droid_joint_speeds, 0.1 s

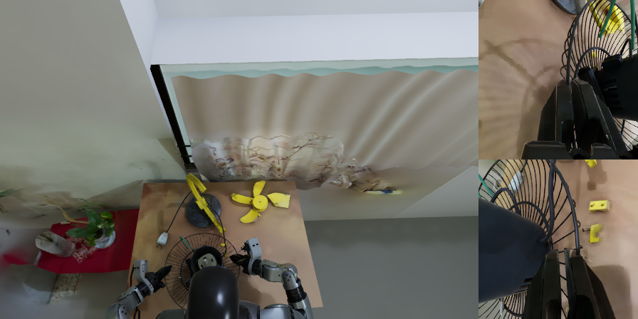R joints -12 -27 0 -33 98 67 -23, 203 -26 88, 39 75 -53, 30 -65 -69, 3. L joints 21 40 45 -25 -80 70 -26, 177 206 85, 64 -60 -48, -12 -70 71, 2. Camera 15 -46 1153, 49 -1 -87, -4 -100 0

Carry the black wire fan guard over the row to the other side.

[-0.38, 0.42, 0.52, 0.26, -0.29, -0.03, -0.21, 1.00, 0.35, 0.03, 0.17, 0.42, 0.45, -0.28, -0.72, 1.00]
